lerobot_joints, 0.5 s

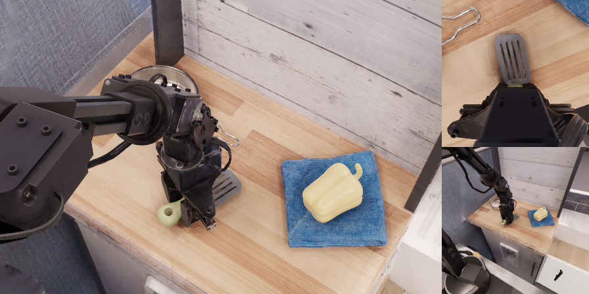R joints 12 9 39 2 43 33, 248 45 18, -1 -1 -100, -40 -92 2, 19. Camera 5 -166 595, 46 32 -83, 57 -82 0
{"j1.pos": 12.3, "j2.pos": 9.4, "j3.pos": 39.0, "j4.pos": 1.9, "j5.pos": 43.1, "j6.pos": 33.4, "grip.pos": 37}

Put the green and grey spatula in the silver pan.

{"j1.pos": 13.4, "j2.pos": 2.5, "j3.pos": 36.7, "j4.pos": 1.8, "j5.pos": 50.2, "j6.pos": 34.6, "grip.pos": 21}
